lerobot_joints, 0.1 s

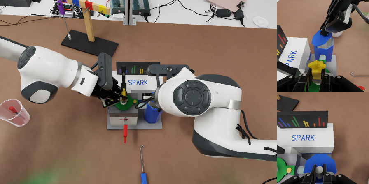R joints 35 -4 20 -138 -40 146 84, 356 -108 211, 49 1 -87, 6 -100 2, 17. L joints 25 38 -67 -137 46 186 10, 357 20 209, 9 -76 -64, -99 -11 0, 21. Camera 12 5 848, 49 -5 -87, 1 -100 7
{"right_j1.pos": 34.5, "right_j2.pos": -3.6, "right_j3.pos": 20.1, "right_j4.pos": -138.3, "right_j5.pos": -39.9, "right_j6.pos": 146.5, "right_j7.pos": 83.6, "right_grip.pos": 20, "left_j1.pos": 24.8, "left_j2.pos": 37.5, "left_j3.pos": -67.5, "left_j4.pos": -137.1, "left_j5.pos": 46.4, "left_j6.pos": 186.1, "left_j7.pos": 9.7, "left_grip.pos": 23}

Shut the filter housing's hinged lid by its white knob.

{"right_j1.pos": 34.5, "right_j2.pos": -0.5, "right_j3.pos": 21.8, "right_j4.pos": -140.6, "right_j5.pos": -53.8, "right_j6.pos": 148.1, "right_j7.pos": 98.8, "right_grip.pos": 0, "left_j1.pos": 24.8, "left_j2.pos": 37.5, "left_j3.pos": -67.5, "left_j4.pos": -137.2, "left_j5.pos": 46.4, "left_j6.pos": 186.1, "left_j7.pos": 9.7, "left_grip.pos": 0}
